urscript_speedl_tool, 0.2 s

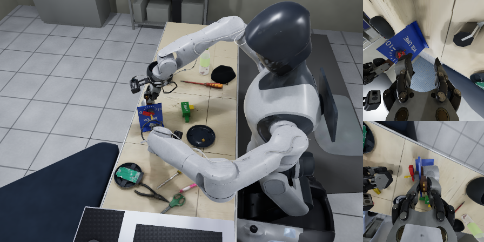R -154 933 932, -39 92 -5, -24 -5 97, 15. L -129 1016 790, -20 69 70, -27 65 -72, 51. Camera 1122, 1 76 65, 100 -1 0

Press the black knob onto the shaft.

speedl(in_tool([0.000, 0.000, 0.000, 0.00, 0.00, 0.00]), a=5) # right
rq_move(255) # right
speedl(in_tool([0.032, 0.035, -0.009, -0.45, 0.31, 0.42]), a=5) # left
rq_move(144) # left
